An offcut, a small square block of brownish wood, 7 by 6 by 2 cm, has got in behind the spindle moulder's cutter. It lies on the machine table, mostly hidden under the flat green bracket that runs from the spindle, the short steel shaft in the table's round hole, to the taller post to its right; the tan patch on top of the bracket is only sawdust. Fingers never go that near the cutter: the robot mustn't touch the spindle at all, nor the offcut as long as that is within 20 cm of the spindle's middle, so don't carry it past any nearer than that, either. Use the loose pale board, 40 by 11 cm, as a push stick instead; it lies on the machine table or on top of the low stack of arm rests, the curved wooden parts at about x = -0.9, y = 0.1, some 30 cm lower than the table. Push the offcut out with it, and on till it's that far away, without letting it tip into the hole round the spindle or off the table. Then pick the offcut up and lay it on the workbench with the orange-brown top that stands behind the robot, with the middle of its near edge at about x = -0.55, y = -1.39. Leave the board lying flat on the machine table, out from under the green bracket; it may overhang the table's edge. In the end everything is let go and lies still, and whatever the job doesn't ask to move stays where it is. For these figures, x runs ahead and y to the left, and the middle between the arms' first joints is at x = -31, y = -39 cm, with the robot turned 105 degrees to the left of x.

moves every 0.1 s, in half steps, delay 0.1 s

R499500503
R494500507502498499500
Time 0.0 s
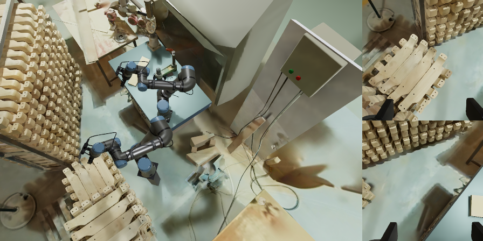C567 R364931531455588513523498597088 L323926358452587509525504597088

R489498515506496498500
R481496524507492495500
R476496533511490494500
R471498541512488491500
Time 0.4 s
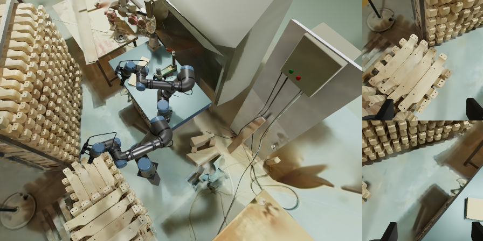C567 R362931534456589514520494598088 L323926358452587509525504597088

R468498551514486491500
R464500563513484489500
R461504571515482488500
R457508583516482485500
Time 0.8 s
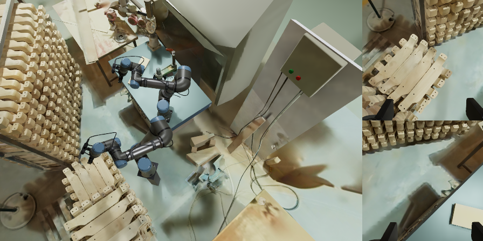C567 R356931543461590518510485598088 L323926358452587509525504597088

R458512593515480484500
R459518606514478482500
R462526615514476482500
R467532626514474480500
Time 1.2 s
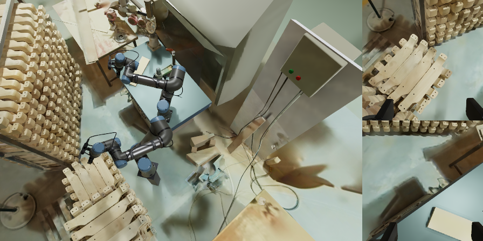C567 R349934560468592522495475597088 L323926358452587509525504597088

R473538637513472478500
R480546645512472476500
R487556652510472477500
R498564659509472477500
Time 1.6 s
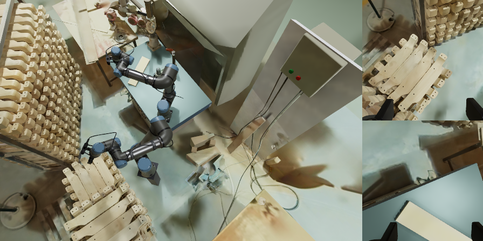C567 R344941585477594525474470592088 L323926358452587509525504597088

R511570665506470476500
R525578666504470477500
R536584668502470478500
R548590666500472478500
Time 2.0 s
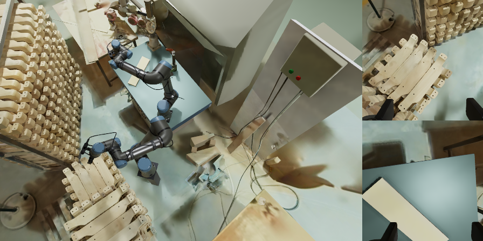C567 R347954615486596525453472584088 L323926358452587509525504597088

R557594662499472479500
R570600655497472480500
R580602647495472481500
R587602638494472483500
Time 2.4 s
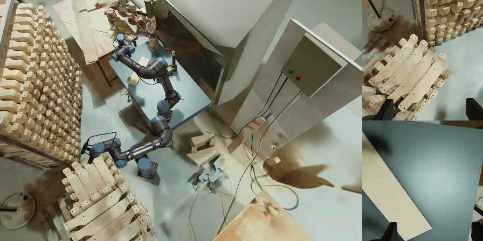C567 R358972645495597522436480574088 L323926358452587509525504597088

R591600628494474483500
R593598616492476486500
R593594604493478488500
R592590591494480489500
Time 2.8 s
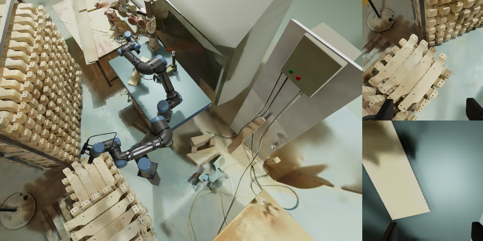C567 R374990667502598517423490563088 L323926358452587509525504597088

R587584578495482491500
R580574564493484492500
R569562553493486494500
R556550541494490496500
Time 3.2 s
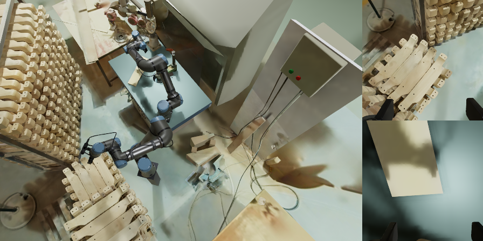C567 R390999681505599514416497554088 L323926358452587509525504597088

R541538529497494497500
R526524518
R511512507
R503504503
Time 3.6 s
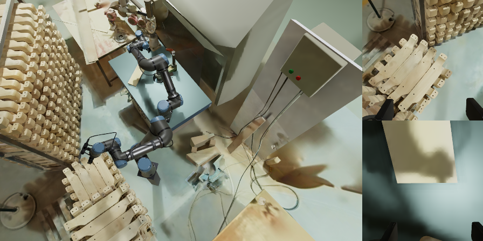C567 R397999686507599512414500551088 L323926358452587509525504597088

hold
hold
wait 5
R500512500499498498463
R500524500499498498463
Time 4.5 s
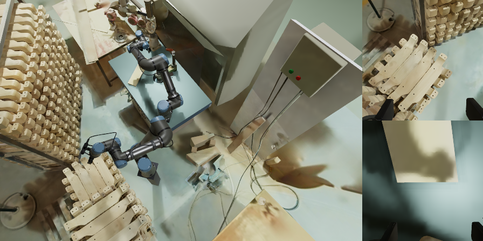C567 R397999686507599512414500551087 L323926358452587509525504597088

R500534500500500500463
R497534499500500500479
R497532499500500500494
R499532498
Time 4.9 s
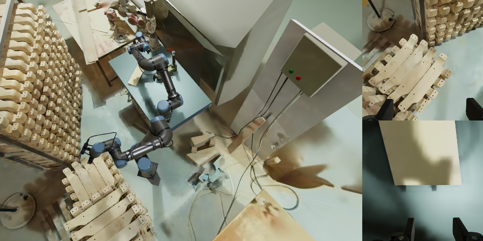C567 R397999686507599512414500550050 L323926358452587509525504597088

R497534497
R497534497
R497534497
R497532497
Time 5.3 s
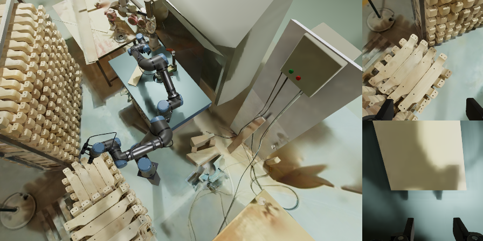C567 R397999686507599512413500550050 L323926358452587509525504597088

R495532493
R495532491
R496534489
R495534491
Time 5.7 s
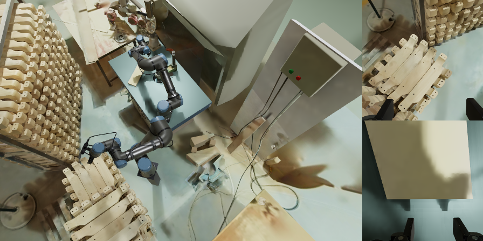C567 R397999685507599512413500550050 L323926358452587509525504597088

R495530491
R492518484
R490510474
R487504466
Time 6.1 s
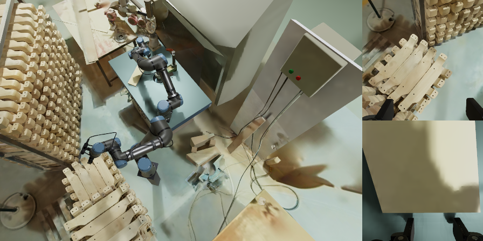C567 R396999683508599512413501550050 L323926358452587509525504597088

R486498469
R486498469
R486498469
R486496469
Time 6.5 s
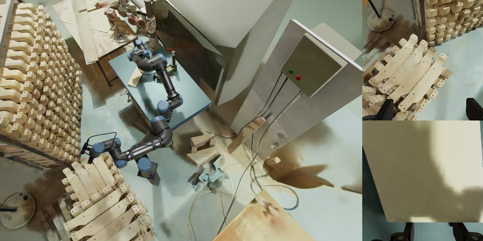C567 R394999678508599512414501550050 L323926358452587509525504597088

R486496469
R484494470
R485496467
R483494468
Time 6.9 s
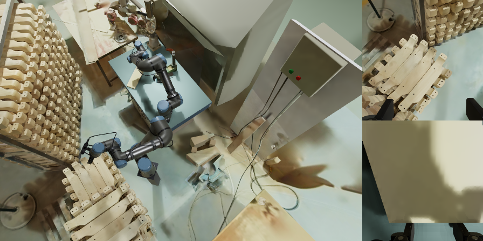C567 R392999672508599512414501550050 L323926358452587509525504597088

R485496467
R486494469
R486496469
R486496469
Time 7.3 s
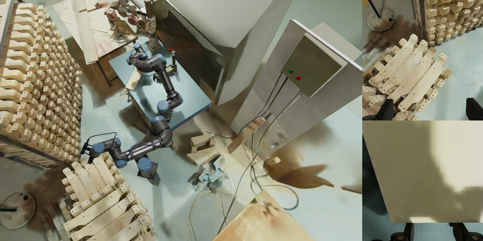C567 R390999667508599512414501550050 L323926358452587509525504597088

R485496467
R485496467
R485494467
R486496469
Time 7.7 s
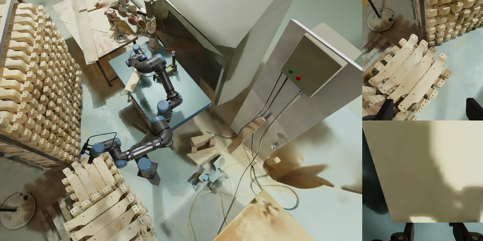C567 R388999661508599512414501550050 L323926358452587509525504597088

R486496469
R486496469
R485496467
R485496467
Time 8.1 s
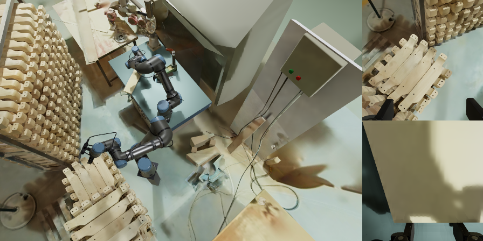C567 R386999655508599512414501550050 L323926358452587509525504597088

R485496467
R486496469
R486496469
R486496469
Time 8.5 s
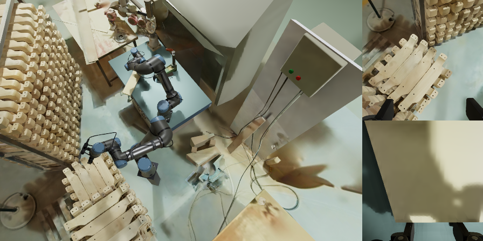C567 R384999650508599512414501550050 L323926358452587509525504597088

R485496467
R485496467
R485496467
R490496478
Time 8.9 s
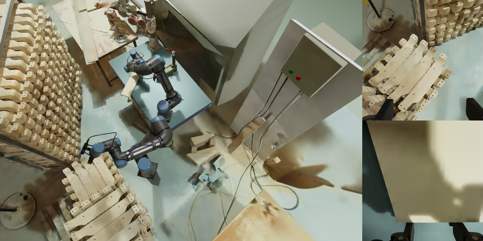C567 R382999644508599512414501550050 L323926358452587509525504597088

R495496491
R497452499
R498406501
R489382476505490492537
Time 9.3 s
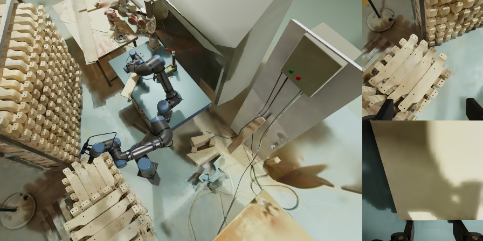C567 R381999642508599512413501550050 L323926358452587509525504597088

R479394450510482481537
R471408423515474473537
R469414420515474473524
R468420411513474473512
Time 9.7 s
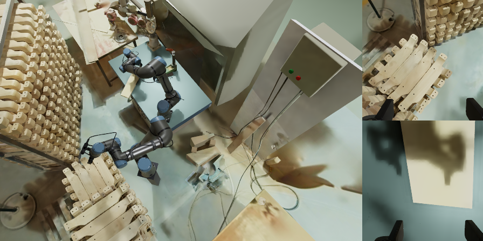C567 R377999633518596519409509540081 L323926358452587509525504597088

R465422408513476473500
R466426404514476475500
R464428405514476475500
R466428406512474476500
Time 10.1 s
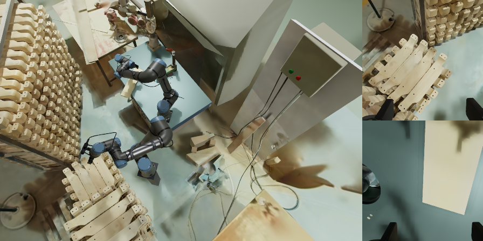C567 R371997617530590531406522527088 L323926358452587509525504597088

R464426407512474474500
R466426406513474473500
R464426407513476473500
R464424407514476475500
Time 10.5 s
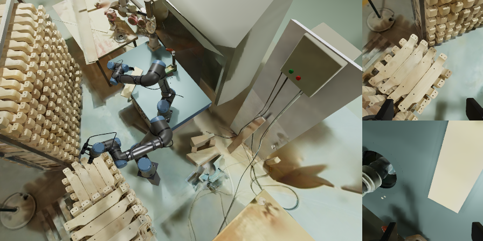C567 R365984600539581543408536514088 L323926358452587509525504597088

R464422407512476476500
R464422407514474475500
R464424407514474475500
R477452440510484486500
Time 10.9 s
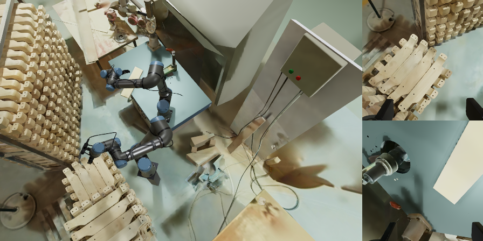C567 R359970583543570556414550504088 L323926358452587509525504597088

R490478474502494495500
hold
hold
hold
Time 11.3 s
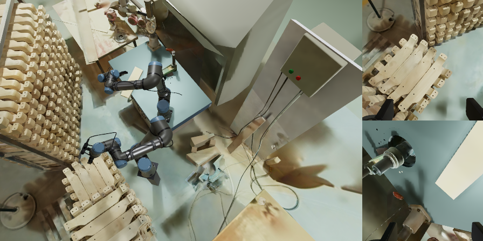C567 R357966577544567560416554501088 L323926358452587509525504597088

hold
R489518489502494495500
R464568460508480476500
R435636418516460451500
R422690380525442431500
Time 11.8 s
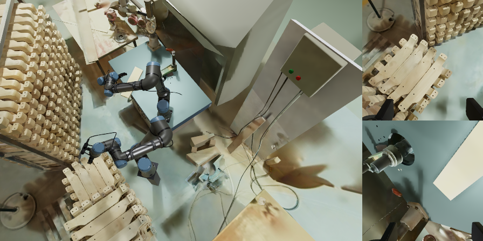C567 R353973573545561565421561496088 L323926358452587509525504597088

R429714354534426421500
R451716343539416417500
R475696351542414420500
R497664373541422429500
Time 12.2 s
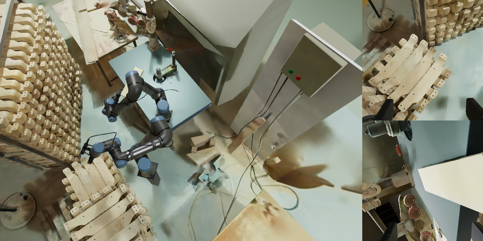C567 R342999547529525593465593486088 L323926358452587509525504597088

R507620405537436445500
R508574441525458465500
R505532474511480485500
R502508495502496495500
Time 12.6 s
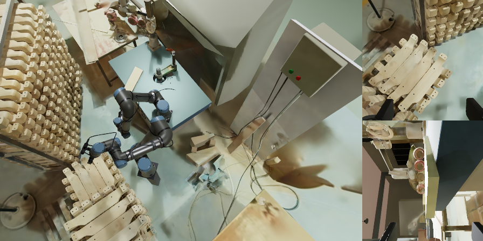C567 R342999531497500600499600500088 L323926358452587509525504597088

hold
hold
hold
hold
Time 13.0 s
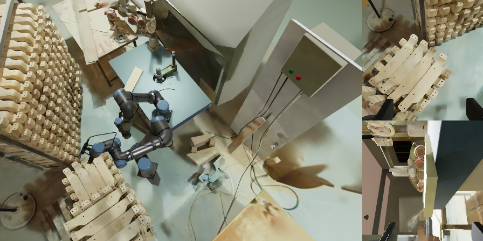C567 R342999531496500600501600500088 L323926358452587509525504597088

R501500536501500504500
R509500619503500507500
R525502689504502511500
R535504675504502509500
R522504592
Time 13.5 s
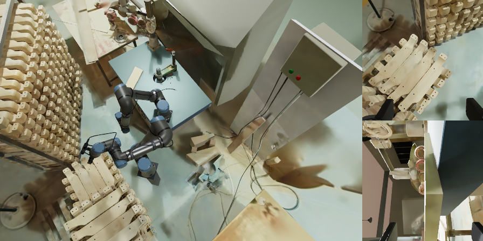C567 R345999553497498600496600502088 L323926358452587509525504597088

R509504524
hold
hold
hold
R500502500499500498460
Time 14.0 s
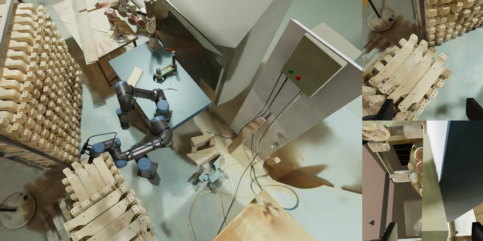C567 R347999560497498600494600502088 L323926358452587509525504597088

R500500500499500498460
R500500500500500500460
R499498498501500502460
R499498498500500500460
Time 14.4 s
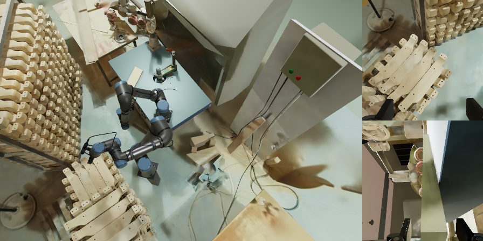C567 R347999560497498600494600502052 L323926358452587509525504597088

R499500498500500500460
R500500500500500500468
R500500500501500502481
R500500500500500500481
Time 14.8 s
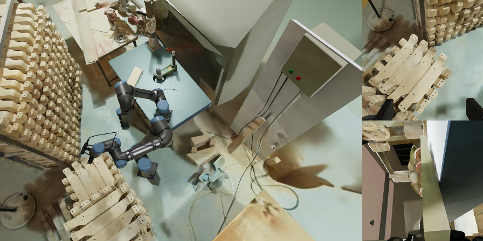C567 R347999560497498600494600502020 L323926358452587509525504597088

R498500501500500500481
hold
hold
hold
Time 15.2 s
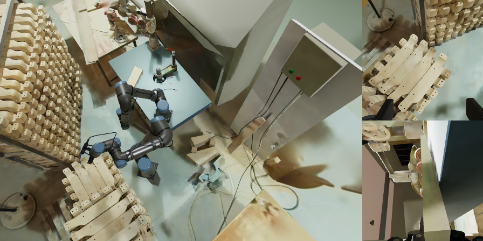C567 R347999560497497600494600502020 L323926358452587509525504597088

hold
R500454500500498494490
R500408500500498489490
R500372500499500487490
R498374501499502492490
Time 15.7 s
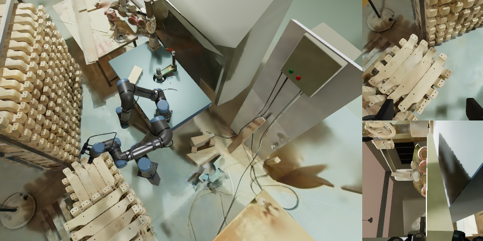C567 R347999560496498600498600502020 L323926358452587509525504597088

R500374506499508496490
R504374511497512499490
R502374516498522501490
R503374520498526501490
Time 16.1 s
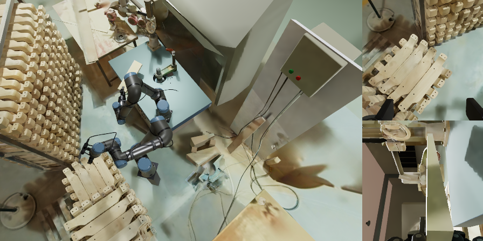C567 R346999562502499600501600501020 L323926358452587509525504597088

R502376527499534503490
R505378530496536501490
R504386533496540501490
R504392533496542501490
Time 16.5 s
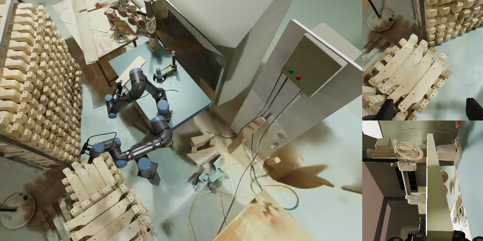C567 R347977566522500597500600500020 L323926358452587509525504597088

R504400533497542503490
R503406531497542503490
R503412531497542503490
R503416531497542503490
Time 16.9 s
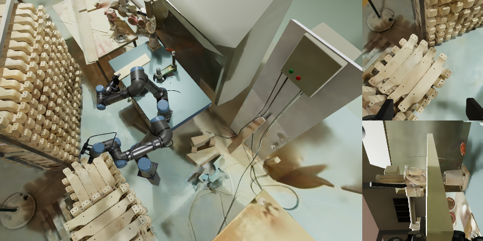C567 R347958572547503588498600498020 L323926358452587509525504597088

R504420533497542503490
R503422531497542503490
R503424531497542503490
R502426529498542505490
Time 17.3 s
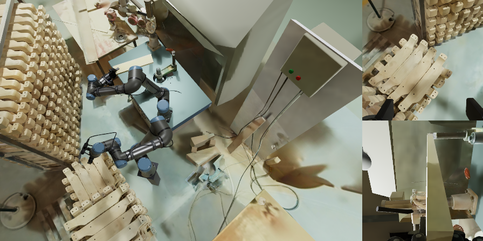C567 R347943578569506572494600497020 L323926358452587509525504597088

R501454521499526503490
R501482508500510500490
hold
hold
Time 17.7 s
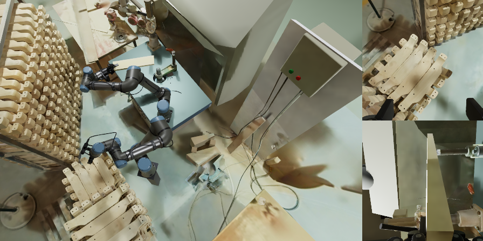C567 R348936581579508561492600497020 L323926358452587509525504597088

R502496499
R502496499
hold
hold
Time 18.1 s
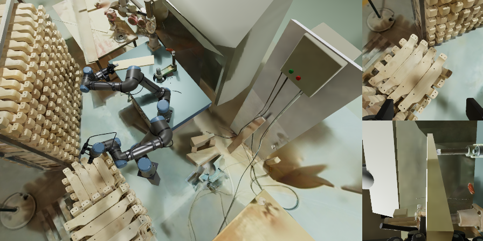C567 R348936581578508562492600497020 L323926358452587509525504597088

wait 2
R508500505501504502490
R530504523502514506490
R566508545503530514490
R600514567505546519490
R632518578507560525490
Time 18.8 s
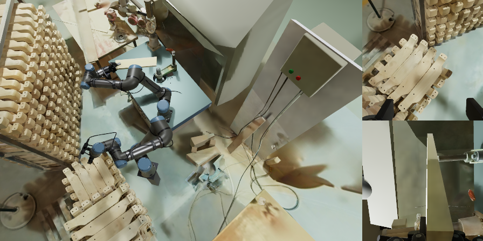C567 R355937586585511552487599500020 L323926358452587509525504597088

R656524584511570528490
R674528581512580532490
R685532575515586535490
R690534567517592534490
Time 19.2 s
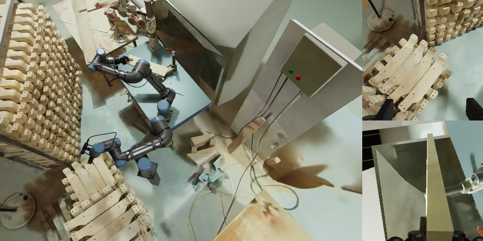C567 R384941601596525512473595515020 L323926358452587509525504597088

R688534557521596533490
R683532548522598530490
R674530541524596529490
R663526534523590528490
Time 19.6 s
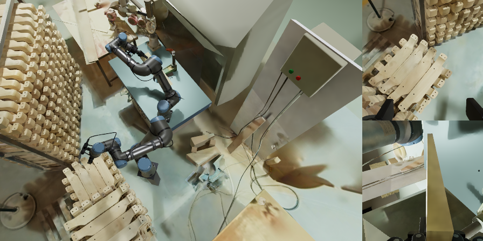C567 R418948611580546461473585545020 L323926358452587509525504597088

R650522529523584526490
R636516525521578522490
R617512522520568518490
R596508517518556514490
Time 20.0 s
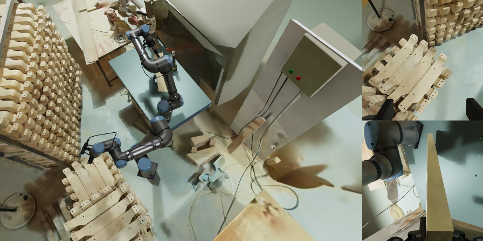C567 R445952616543563435490574566020 L323926358452587509525504597088

R573504513515540511490
R546502508509526507490
R519502504503510503490
R503500503
